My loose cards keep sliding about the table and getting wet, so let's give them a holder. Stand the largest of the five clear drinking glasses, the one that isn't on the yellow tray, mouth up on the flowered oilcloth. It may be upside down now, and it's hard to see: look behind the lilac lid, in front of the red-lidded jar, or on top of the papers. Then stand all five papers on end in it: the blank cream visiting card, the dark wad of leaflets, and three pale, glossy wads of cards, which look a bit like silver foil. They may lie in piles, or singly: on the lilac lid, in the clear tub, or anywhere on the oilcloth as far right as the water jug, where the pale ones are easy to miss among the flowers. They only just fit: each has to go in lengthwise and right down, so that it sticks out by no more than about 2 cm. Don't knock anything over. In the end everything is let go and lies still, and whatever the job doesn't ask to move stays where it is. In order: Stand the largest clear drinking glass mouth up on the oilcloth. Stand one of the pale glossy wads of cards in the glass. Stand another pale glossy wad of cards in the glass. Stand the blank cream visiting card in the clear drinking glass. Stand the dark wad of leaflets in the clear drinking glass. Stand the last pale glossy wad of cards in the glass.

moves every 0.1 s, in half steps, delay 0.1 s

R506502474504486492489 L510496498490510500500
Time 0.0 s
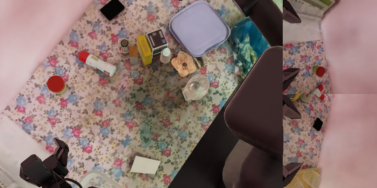C579 R526762393423556531537498593107e619730308 L426764258448557564578500563107e532730192

R511504446508474482489 L520494498482522500500
R515508432510468478491 L524488498478526500500
R513508430510466478500e575472537 L524490496476526500500e453474437
R517510432510466478500e573468543 L524488498476526500500e449470439
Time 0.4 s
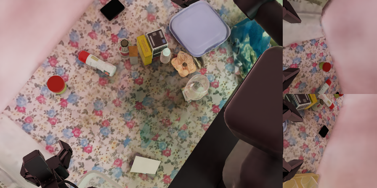C579 R528763382426564520517489598096e627727311 L431762258459566564587507549107e526727185

R519510432512466478500 L524490494476528500500
R517510428510466478500 L524490498478528502500
R515508430510466478500 L522490496476526502500
R515508432510466478500 L524490498476526500500
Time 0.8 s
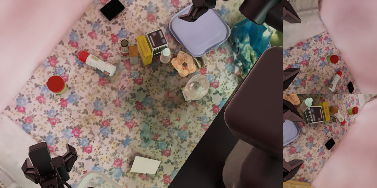C579 R531764369433574508491481598096e638722319 L436761257471576558594513530107e517721175

R515508430510468478500 L522486498478526500500
R515508430510468478500 L522488498478526502500
R515506430510466478500 L522488496478528502500
R515506432510466478500 L522488498476528500500
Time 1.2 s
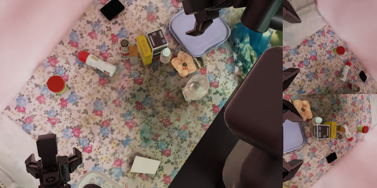C579 R535765355445583500466478592096e642716327 L441759256482584551598516509107e507714170

R511504432510466480500 L520488496476526502500
R511504432510466480500 L520486498478526502500
R513504432510466480500 L522488496478526500500
R513504434510466480500 L520486496478526500500
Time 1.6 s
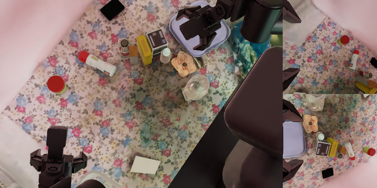C579 R538767342459591495443479580096e640711337 L446757255490592539598515489107e497706168

R513504434510466480500 L520486498478526502500
R511502434512466480500 L518486498478526502500
R511502434510466480500 L520486498478526502500
R511502432510464480500 L518486498478528502500
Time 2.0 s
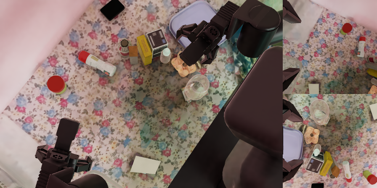C579 R541767329475597493424484563096e633710345 L451756254496597525594512469107e489699169

R511502436510466480500 L520486500478528500500
R509504440510470482500 L516486500480524502500
R505504448508474486500 L512488500484520502500
R505504458506478488500 L512490500486516500500
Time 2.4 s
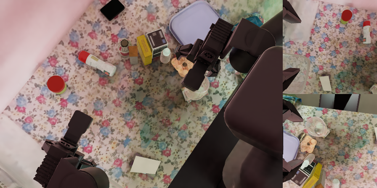C579 R544768317489599496411492544096e623711349 L455754253500599511588506452107e483695171

R502502476504488492500e466498513 L506494500492510500500
R500502480502490494500e466496515 L504496502494508502500
R502500482502488494500 L506496498494508500500
R502500480504490494500 L506496500494508500500
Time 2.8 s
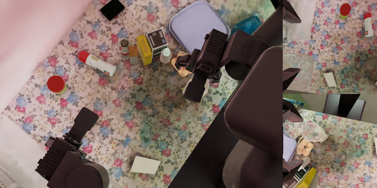C579 R544768313495600497407496536096e616711350 L457753253500600506584503446107e481693173

R502502482504492496500 L504496500494506500500
R502502482502492496500e470496509 L504498500494506500500e486482506
R504502484502492494500e468492513 L504498500496508500500e484480504
R500500486502492496500 L500494498496506502500
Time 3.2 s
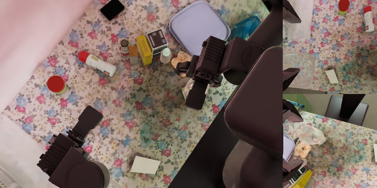C579 R545769310499600499405499531096e612712350 L458752253501600502582500442107e480692174

R500500488502492498500 L502494500496506502500
R500500494
R500502498e488496506
Re490496506
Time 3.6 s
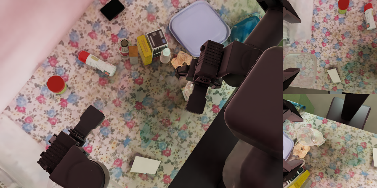C579 R545769308500600500404500528096e609711351 L458752252500600500581500441107e478690175

hold
hold
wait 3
R514516498500500500491
R528530495500500500491
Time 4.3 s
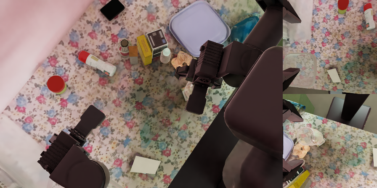C579 R545769308498600500404498528094e609711351 L458752253500600500580500440107e478690175

R530526493500500496494
R516528496
R504532500
R504532498e500500500
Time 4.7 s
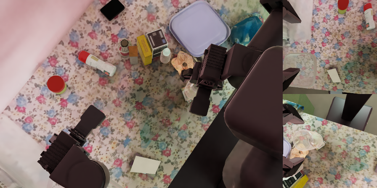C579 R549776308500600500404500528088e612711351 L458752253500600500580500440107e478690175

R500518498e494496504
R498514500
R498514500
R500516498
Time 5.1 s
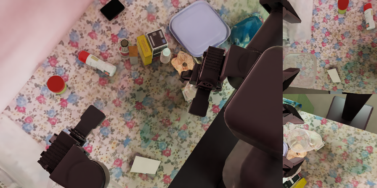C579 R549779308500600500404500528088e612711351 L458752253500600500580500440107e478690175

R500516498
R500516498
R500516498
R498512498
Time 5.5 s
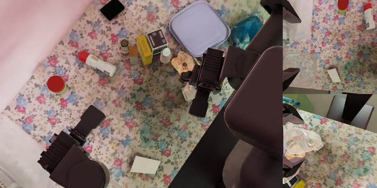C579 R549782308500600500404500528088e612712350 L458752253500600500580500440107e478690175

R498506498498500500467
R498500498498500500467
R500500500500500500475
R500500500500500500489
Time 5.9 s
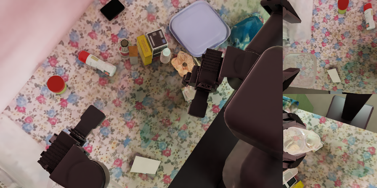C579 R549783307500600500404500528067e613712350 L458752253500600500580500440107e479691175

R500500500500500500489
R500500500500500500489
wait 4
R496470498494502504490 L516502526510500492488
R492440498488502506490 L531502549522500484488
R488438502488502506490 L531502549522498486490
R480456502482504510490 L533502547522498484500
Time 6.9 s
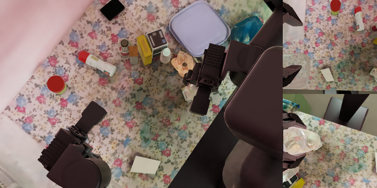C579 R548775307498600493404500529067e616710352 L463752260507599510580501440095e480693176

R474466500474506514490 L541502557526500480500
R482478504482506512490 L527502540520498486500
R482482504480506512490 L527504532520498484500
R478484496470506515490 L537502537526498480500
